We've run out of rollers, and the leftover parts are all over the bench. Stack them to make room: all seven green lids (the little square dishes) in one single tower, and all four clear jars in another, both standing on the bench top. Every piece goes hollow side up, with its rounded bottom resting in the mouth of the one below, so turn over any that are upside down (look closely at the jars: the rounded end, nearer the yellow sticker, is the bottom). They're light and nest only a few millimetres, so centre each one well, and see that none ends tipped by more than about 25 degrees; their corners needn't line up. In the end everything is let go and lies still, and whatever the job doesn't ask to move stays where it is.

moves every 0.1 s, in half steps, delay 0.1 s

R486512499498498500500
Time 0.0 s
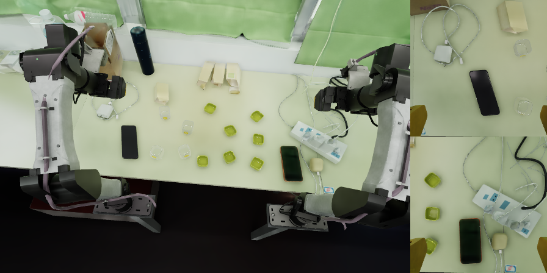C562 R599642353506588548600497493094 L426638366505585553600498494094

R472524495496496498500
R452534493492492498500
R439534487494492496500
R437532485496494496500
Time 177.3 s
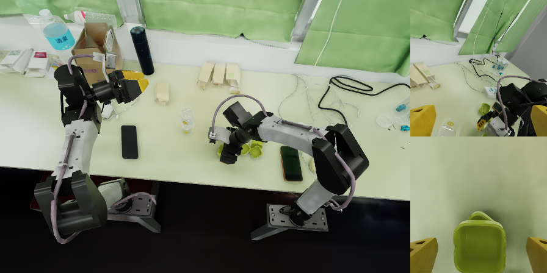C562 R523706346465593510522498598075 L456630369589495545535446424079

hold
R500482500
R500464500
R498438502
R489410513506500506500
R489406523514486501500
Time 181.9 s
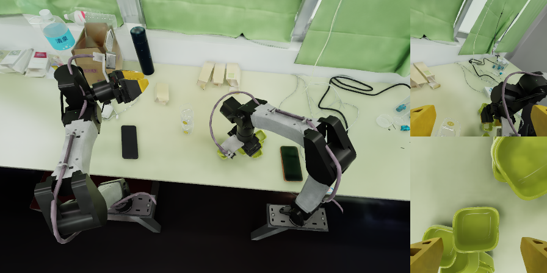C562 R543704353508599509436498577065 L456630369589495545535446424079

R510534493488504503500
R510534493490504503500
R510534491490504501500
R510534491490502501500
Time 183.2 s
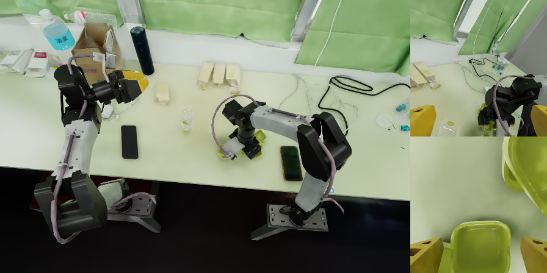C562 R545711352507600503438502578065 L456630369589495545535446424079

hold
hold
hold
R500500500500500500471
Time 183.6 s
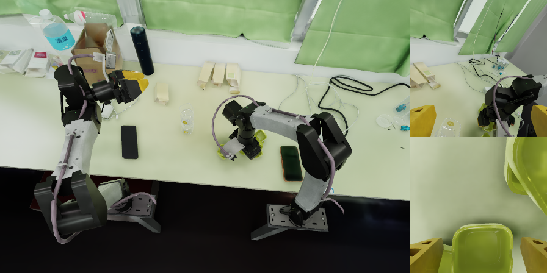C562 R545711352507600503438502578065 L456630369589495545535446424079

R500500500500500500471
R500500500500500500487
R500500500500500500492
R500500500500500500492
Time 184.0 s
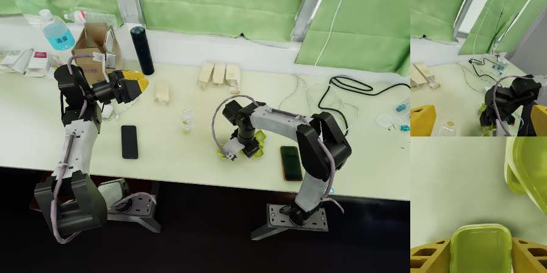C562 R545711352507600503438502578045 L456630369589495545535446424079

R500500500500500500492
R500482500
R500466500
R494446504497504512490
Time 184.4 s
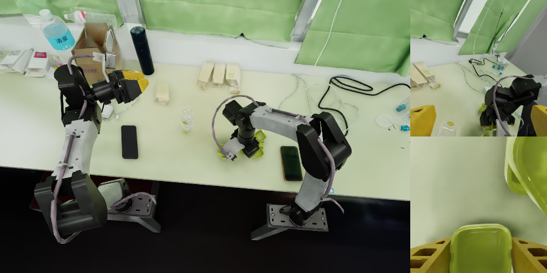C562 R545711351508600502438504578045 L456630369589495545535446424079

R485424513495508524490
R471412518492514538490
R461406514490514547490
R446408509491514553490
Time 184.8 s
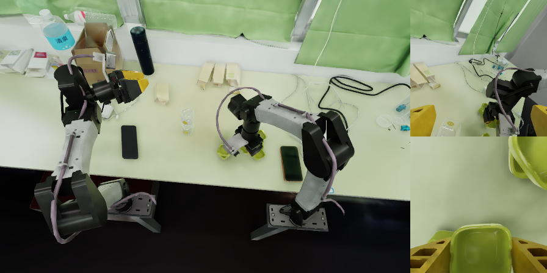C562 R546705350500600492443507582045 L456630369589495545535446424079

R438412503489514555490
R430418500487514555490
R426422500485516555490
R428436498487516549490
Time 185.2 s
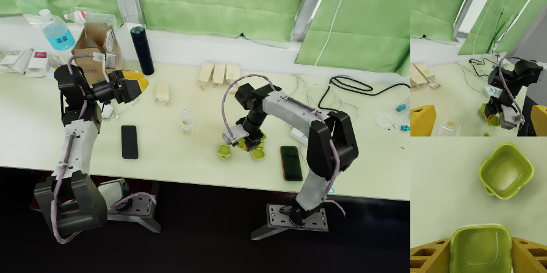C562 R539698350477596484448502586045 L456630369589495545535446424079

R436450497486514543490
R446462499488514535490
R454468502491512528490
R466474502493510520490
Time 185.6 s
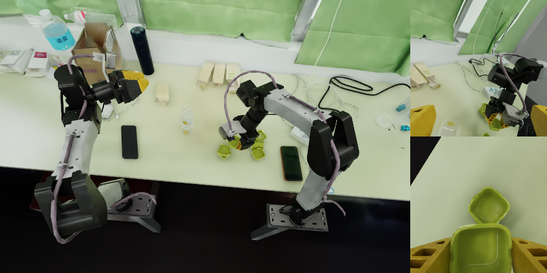C562 R531694349459589479453499588045 L456630369589495545535446424079

R476484501493510516490
R482494501495508512490
R486502499493508510490
R490510493490508509490
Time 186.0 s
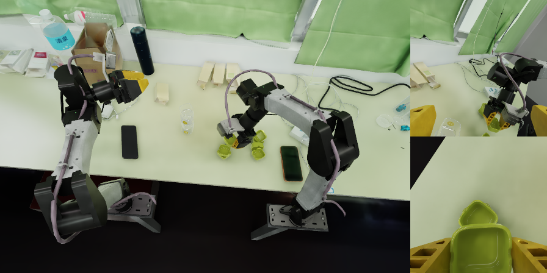C562 R528693350452585479455496589045 L456630369589495545535446424079

R492508494490506509490
R494504494492506504490
R496498494494504504490
R496496494494504502490
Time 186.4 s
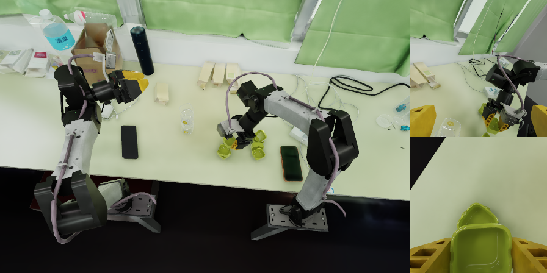C562 R527695350449583478457497590045 L456630369589495545535446424079

R496496494494504502490
R496496496496504502490
R498496496
R498496498
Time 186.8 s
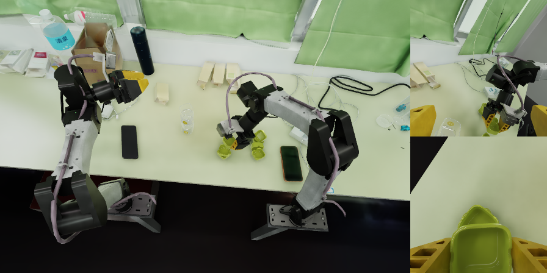C562 R527695349448583478458498590045 L456630369589495545535446424079

hold
hold
hold
R494502496
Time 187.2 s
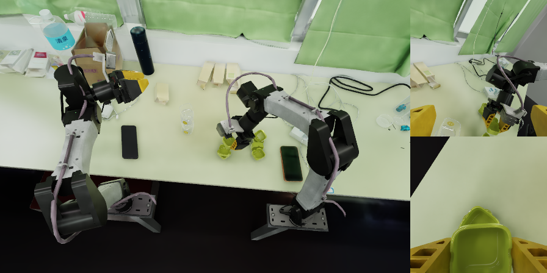C562 R526695349448582477459499591045 L456630369589495545535446424079

R490506493502500498490
R485510491502500496490
R483510487502498494490
R481510485504498492490
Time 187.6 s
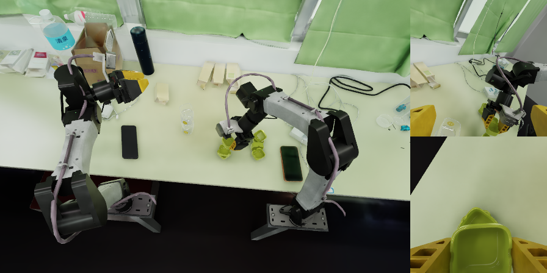C562 R525696349448582478460499592045 L456630369589495545535446424079

R483514487504498492490
R489518489504498492490
R496520492504498494490
R498522494504498494490
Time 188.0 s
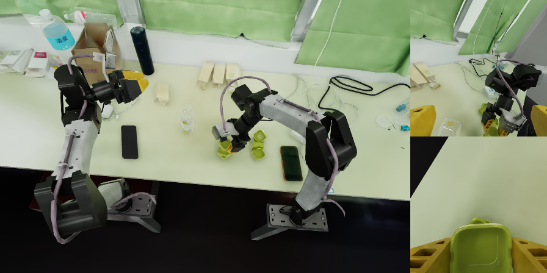C562 R523698347449583478459499591045 L456630369589495545535446424079

R498520496504498494490
R498520496502498494490
R498522496
R498520494
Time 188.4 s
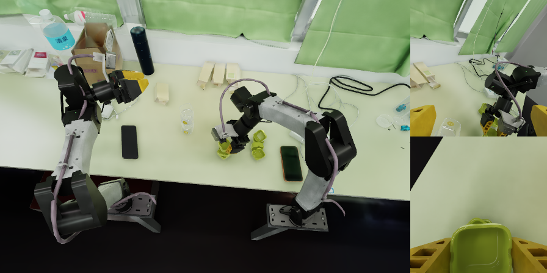C562 R523699347449584479460498592045 L456630369589495545535446424079

R500518494
R500514494
R498512496
R498512496
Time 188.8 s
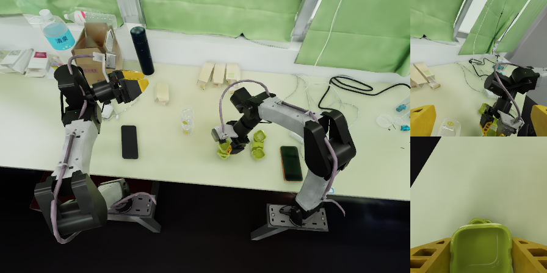C562 R523700347450584479460499592045 L456630369589495545535446424079

R498512496
R500510496
R500506498
hold
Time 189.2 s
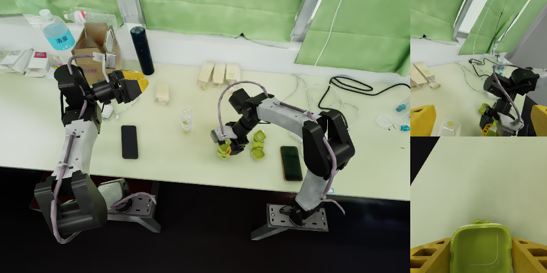C562 R523702347451585479459499591045 L456630369589495545535446424079

hold
hold
hold
hold
R500498500500500502535
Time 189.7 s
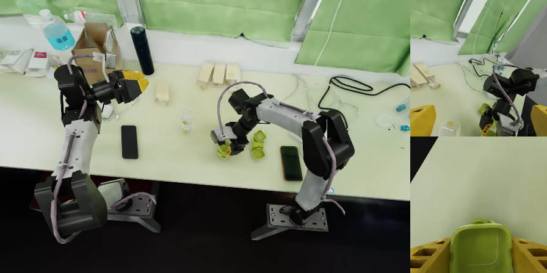C562 R523702347452585479459499591045 L456630369589495545535446424079

R500498500500500502535
R500498500500500502521
hold
hold
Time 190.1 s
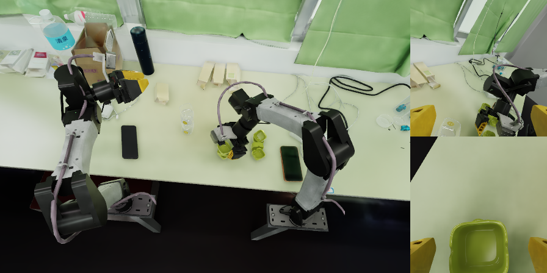C562 R523702347452585479459499591079 L456630369589495545535446424079

hold
R500482500
R500464500
R498442502
R493416510506500504500
R495412520510512503500
R503418518512524501500
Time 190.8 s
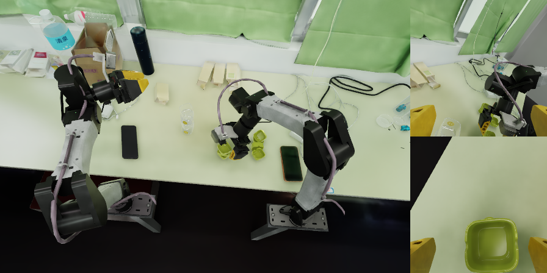C562 R524698345454585475459505591079 L456630369589495545535446424079

R521436513510538497500
R533452510508546492500
R546474502503552488500
R552490505501556486500
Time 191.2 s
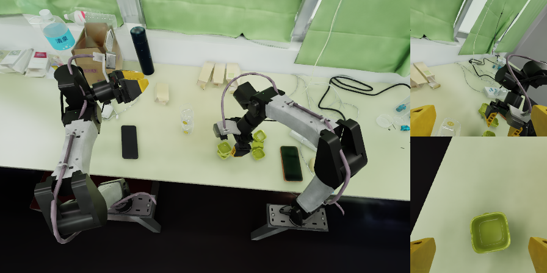C562 R526690344452587485473502596079 L456630369589495545535446424079

R556494507499558484500
R557494509499558484500
R555496509501558486500
R555498509501558486500
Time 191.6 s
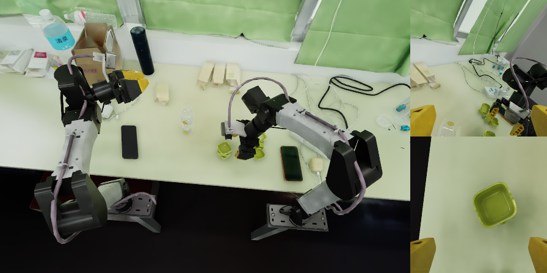C562 R533691343456590495498505600079 L456630369589495545535446424079

R554498507501558486495
R555500509503560486495
R557500509503560484495
R557502509503560484500
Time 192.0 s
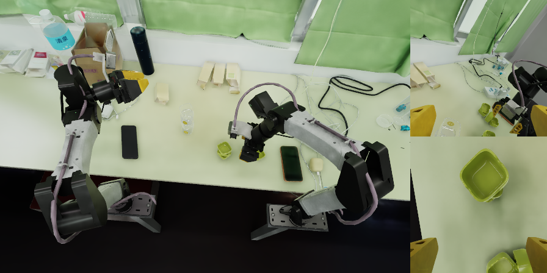C562 R540693342463593505524505597074 L456630369589495545535446424079

R557502511503560486500
R557504511503560486500
R557504511503560486500
R557506511505560484500
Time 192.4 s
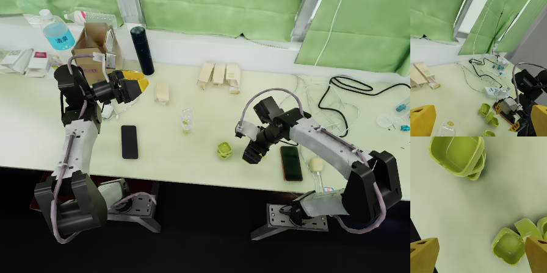C562 R546695340473595512549503587073 L456630369589495545535446424079

R557508513505560484500
R555508513505558486500
R543502514507544490500
R537500514507540490500
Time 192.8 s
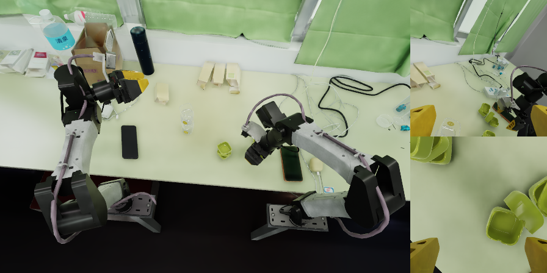C562 R552698340483597516569500572073 L456630369589495545535446424079

R533500514507538490500
R533502512507536490500
R531500510508532492500
R525502513508526492500
